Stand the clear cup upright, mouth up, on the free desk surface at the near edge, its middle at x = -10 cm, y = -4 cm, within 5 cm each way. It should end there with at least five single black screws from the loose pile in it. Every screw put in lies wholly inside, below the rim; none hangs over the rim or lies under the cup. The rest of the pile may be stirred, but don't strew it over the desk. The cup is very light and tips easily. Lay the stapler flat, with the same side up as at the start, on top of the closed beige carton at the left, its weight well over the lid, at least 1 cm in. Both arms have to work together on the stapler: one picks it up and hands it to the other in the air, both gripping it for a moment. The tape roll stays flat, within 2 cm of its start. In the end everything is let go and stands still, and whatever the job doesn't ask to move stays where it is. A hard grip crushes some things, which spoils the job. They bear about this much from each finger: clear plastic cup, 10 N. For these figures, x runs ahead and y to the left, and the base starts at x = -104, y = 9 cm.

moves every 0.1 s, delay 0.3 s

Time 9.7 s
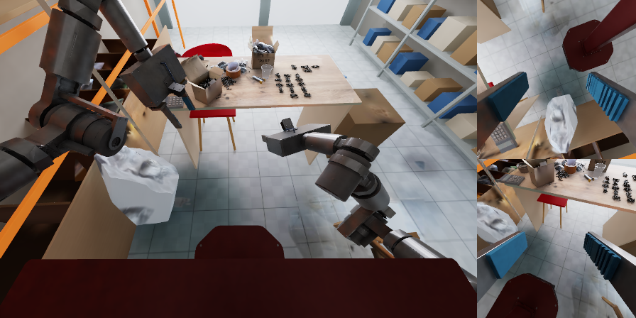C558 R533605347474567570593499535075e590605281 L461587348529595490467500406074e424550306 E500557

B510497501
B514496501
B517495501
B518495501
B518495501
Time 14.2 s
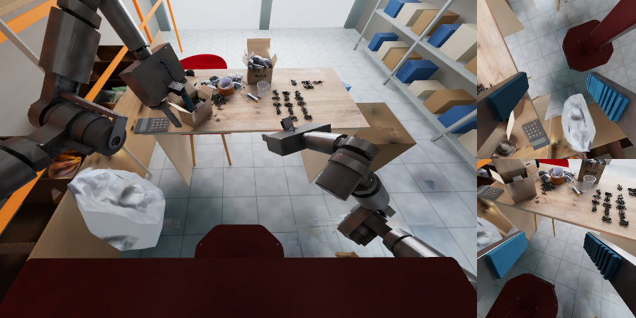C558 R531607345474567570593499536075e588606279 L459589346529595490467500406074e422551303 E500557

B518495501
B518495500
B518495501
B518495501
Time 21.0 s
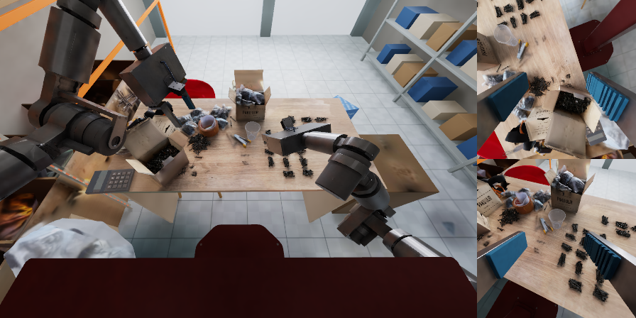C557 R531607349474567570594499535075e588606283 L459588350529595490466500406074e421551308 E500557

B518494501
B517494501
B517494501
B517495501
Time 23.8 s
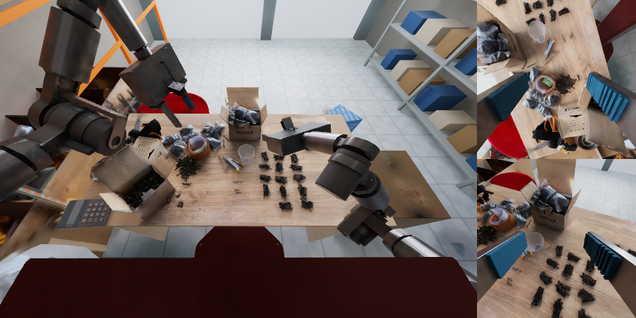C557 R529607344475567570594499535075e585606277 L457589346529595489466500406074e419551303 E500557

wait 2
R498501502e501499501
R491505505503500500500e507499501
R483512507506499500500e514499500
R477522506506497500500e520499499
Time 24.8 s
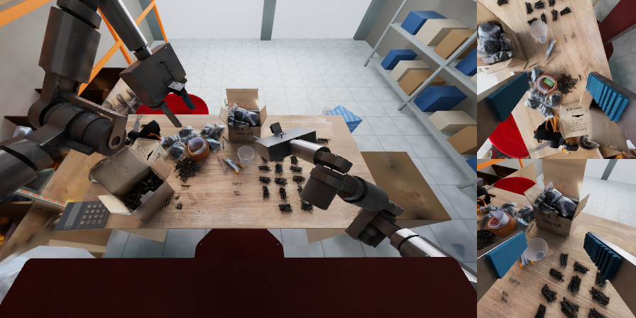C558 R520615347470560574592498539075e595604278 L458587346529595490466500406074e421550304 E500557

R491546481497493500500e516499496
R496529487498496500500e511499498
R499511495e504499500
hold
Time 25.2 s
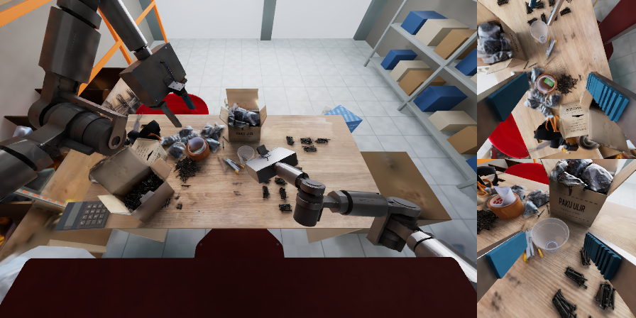C558 R512636340461561569587500549075e603604277 L458587346529595490466500406074e421550304 E500557

hold
hold
hold
R498502505
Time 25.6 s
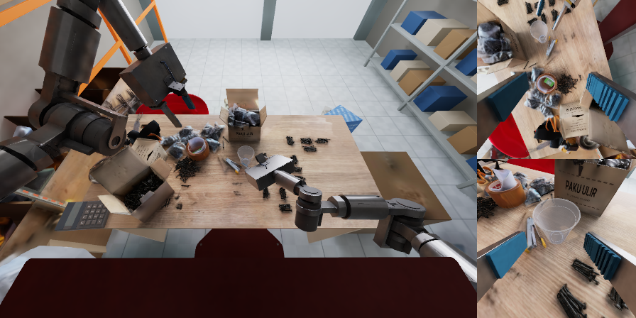C558 R512640338461561568587500550075e605604277 L458587346529595490466500406074e421550304 E500557

R496506510
R495507511
R495506510
R494506510499499500500
R496504506
R496504506
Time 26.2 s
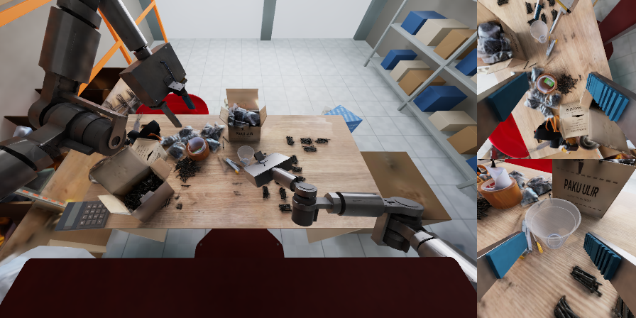C558 R511643343461561569587500550075e603603278 L458587346529595490466500406074e421550304 E500557

R495507508
R494508509
R494508509
R495507508
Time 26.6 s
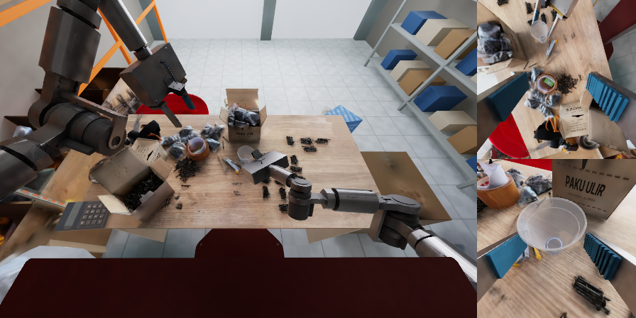C558 R509645346461562568586500550075e602603279 L458587346529595490466500406074e421550304 E500557

R496505507
R497501503500500500495
R499500500500500500495
R500500500500500500495
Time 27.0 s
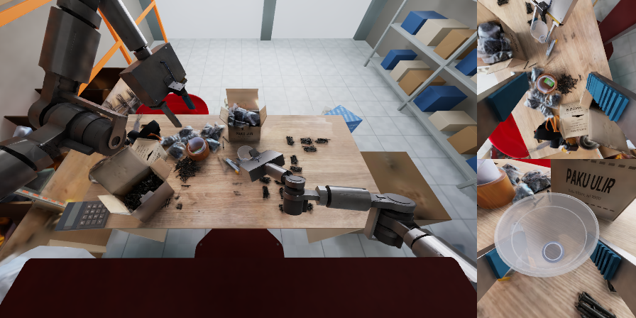C558 R507649350460562568586500550075e599603279 L458587346529595490466500406074e421550304 E500557

R500499500500500500495
R500499499500500500495
R500500500500500500495
R500500500500500500495
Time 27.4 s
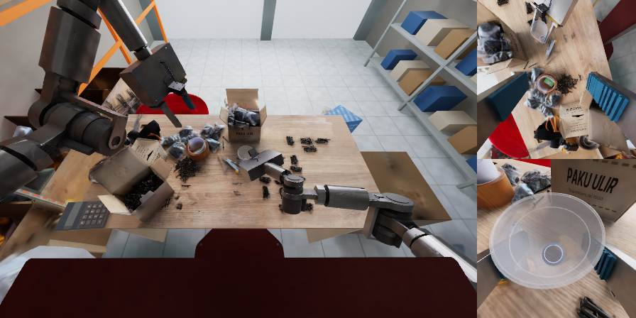C558 R507649350460562568586500550067e599602280 L458587346529595490466500406074e421550304 E500557

hold
hold
hold
hold
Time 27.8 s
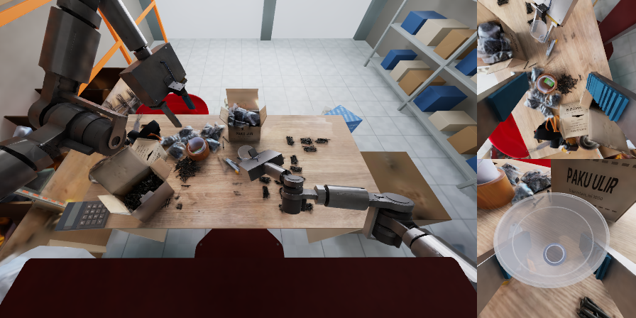C558 R507649350460562568586500550063e599602280 L458587346529595490466500406074e421550304 E500557

R500492500
R500484500
R500475500
R500469500
R500481501
R500495501
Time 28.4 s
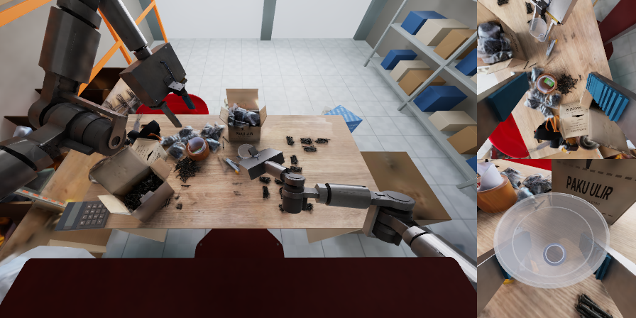C558 R507643350461562568586500550063e599601281 L458587346529595490466500406074e421550304 E500557

hold
hold
hold
R493499495501497500500e500498501
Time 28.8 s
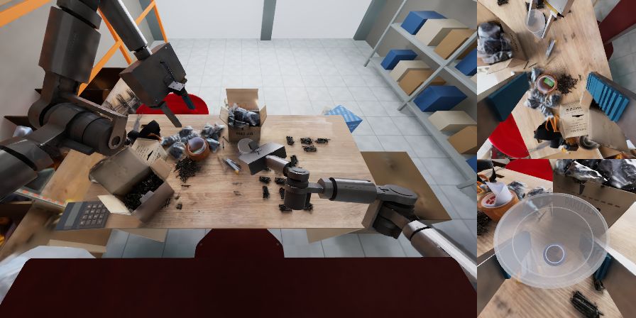C558 R506637350460561568586500550063e599598284 L458587346529595490466500406074e421550304 E500557

R475499482502488500500e500494505
R458500466502478500500e500488509
R449502448502470500500e501484512
R451507434501467499500e501482513
R461511427500468499500e500482513
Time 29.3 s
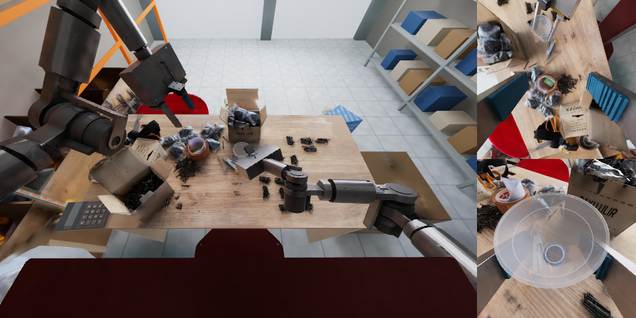C558 R496638342449560561576499565063e599596286 L458587346529595490466500406074e421550304 E500557

R475512431499471500500e501483511
R487512443498477499500e502486509
R495507466498487499500e500491505
R499502488499496500500e500497502
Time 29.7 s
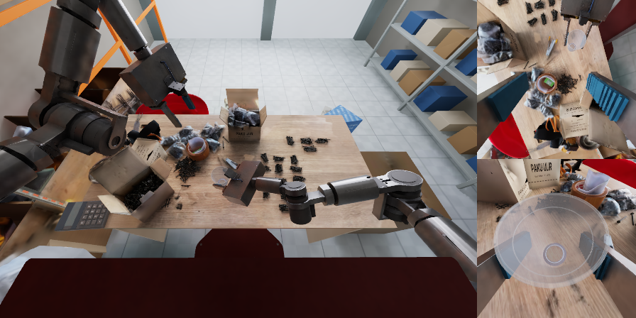C558 R479643312426561530537498593063e599590290 L458587346529595490466500406074e421550304 E500557

hold
hold
hold
hold
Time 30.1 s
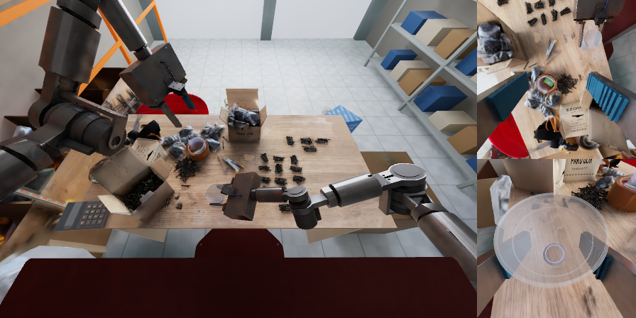C558 R477644303424562521526500597063e599587292 L458587346529595490466500406074e421550304 E500557

R499505500
R499511500
R500514499
R500509499
R500503499500500500511e501508493
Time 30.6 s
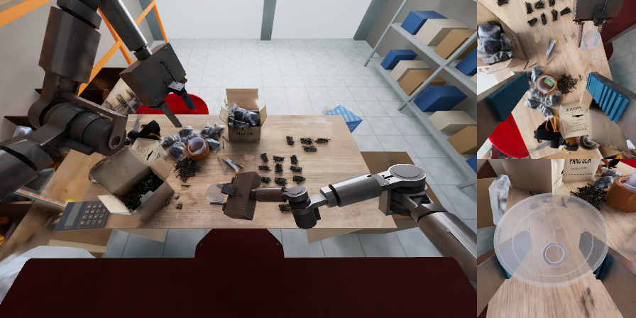C558 R478647304424561521526499596063e599588291 L458587346529595490466500406074e421550304 E500557

R500500500500500500511e501506495
hold
hold
hold
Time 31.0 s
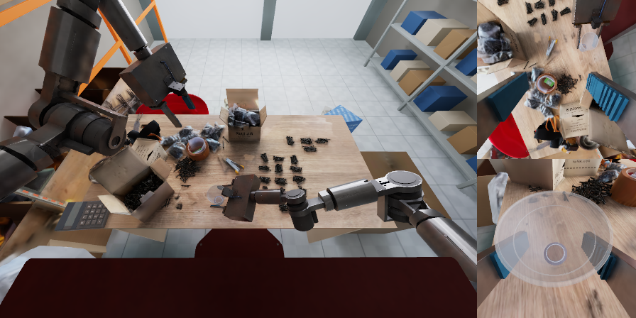C558 R477650302424561520526500597073e600591289 L458587346529595490466500406074e421550304 E500557

hold
R514483496
R529467492
R527459495499500495500
R519456498498500490500e500457522
R512459513498500489500e493477512
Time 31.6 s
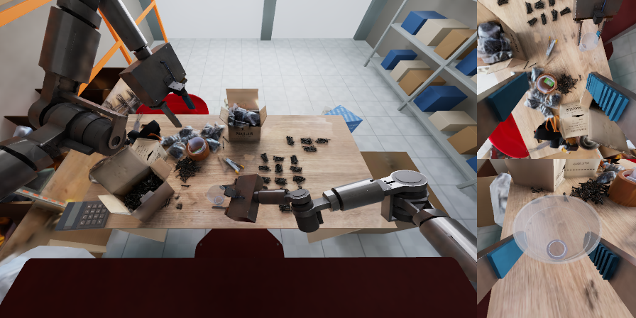C558 R483643301424562520526500597073e603587291 L458587346529595490466500406074e421550304 E500557

R509464526496500489500
R504480515497501494500
R501494502e498503499
hold
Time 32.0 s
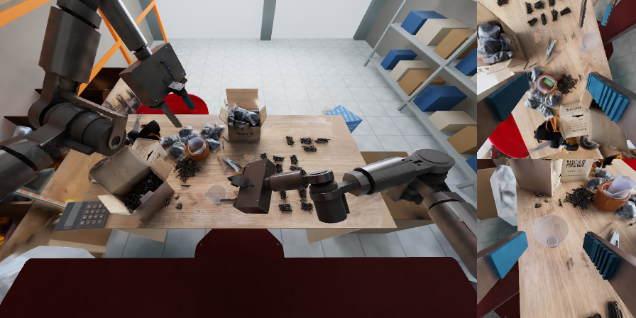C558 R490626306435574518525499597073e604577296 L458587346529595490466500406074e421550304 E500557

hold
hold
hold
R498501508500502501500e500506497
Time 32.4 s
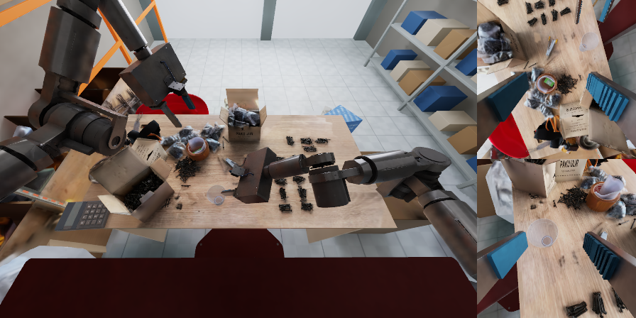C558 R490624307436575518527499596073e602578296 L458587346529595490466500406074e421550304 E500557

R496507528501509503500e496523490
R500518547501517504500e493540480
R511532557500523503500e490549471
R523546551499524500500e489549465
R530550537497521496500e490540467
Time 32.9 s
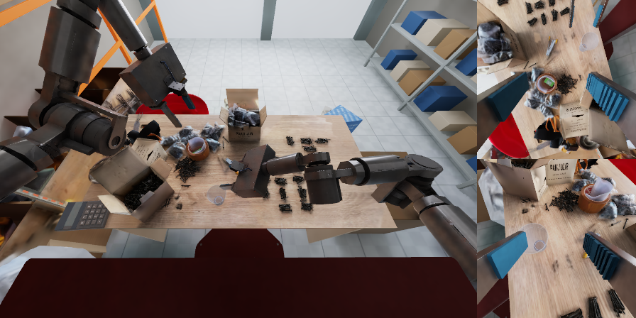C558 R489627319436572528539499592073e601586291 L458587346529595490466500406074e421550304 E500557

R523535519497514497500e493524478
R509514505499505499500e498509490
R501502500
hold
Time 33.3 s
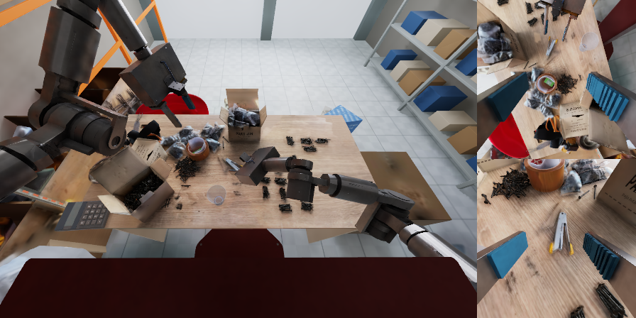C558 R500646336449575543565500576073e598602281 L458587346529595490466500406074e421550304 E500557

hold
hold
R500506501500500500490
R499512502500500500490
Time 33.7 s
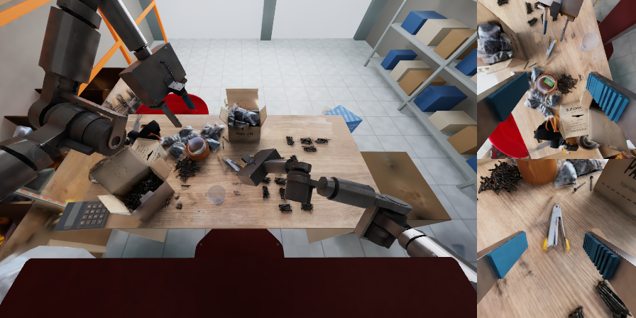C558 R500647336450574544565500576073e597604279 L458587346529595490466500406074e421550304 E500557

R498513502
R498513502
R499513502e502496504
R499508502e503493506
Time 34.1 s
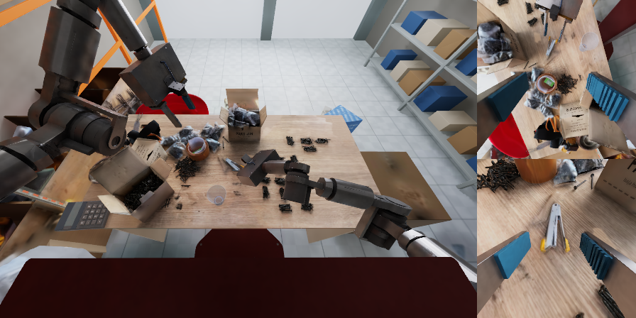C558 R500650337449574544565500576064e597604278 L458587346529595490466500406074e421550304 E500557

R500503501500499500460
R500500500500499500460
R500500500500500500460
R500500500500500500460
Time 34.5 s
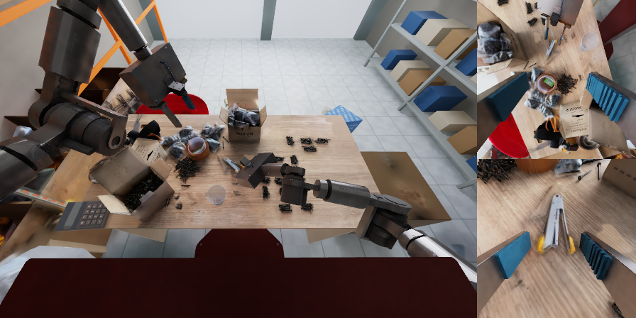C558 R499654337449574543565500576041e597603279 L458587346529595490466500406074e421550304 E500557

R500499500500500500460
R499482498500499500490
R498465495
R493461488500494500490
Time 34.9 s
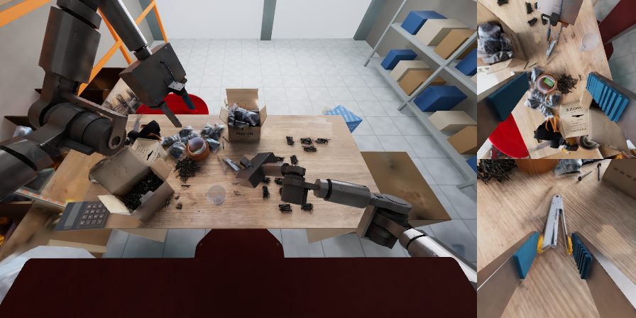C558 R499654337449574543565500576041e597602280 L458587346529595490466500406074e421550304 E500557

R489464480500490500490
R488465478500490500490
R489466478500490500490
R494480488500494500490
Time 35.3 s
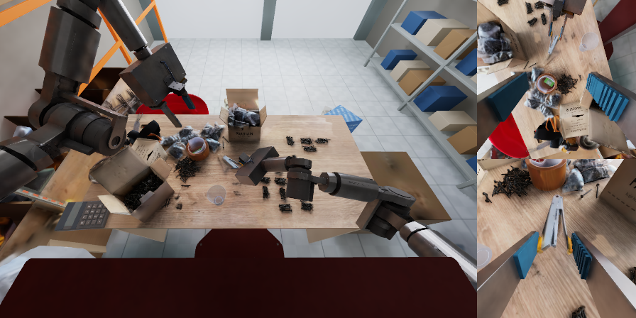C558 R496640332445574539558500582041e598598284 L458587346529595490466500406074e421550304 E500557

R499495497
hold
hold
hold
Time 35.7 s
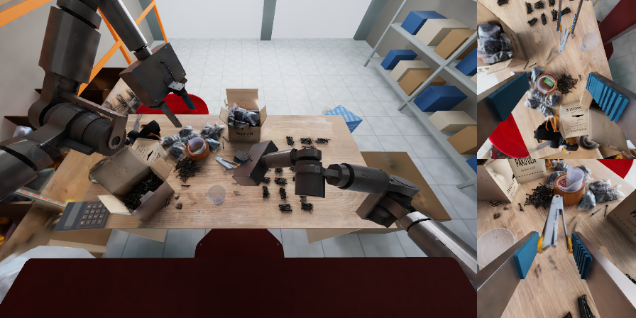C558 R493630326442574534550500587041e597594288 L458587346529595490466500406074e421550304 E500557

hold
L504509501500501501500e501505500
L516535501501503502500e503521499
L531564496501506503500e504541497
L544584483500510502500e505551493
L549585469499512499500e505554488
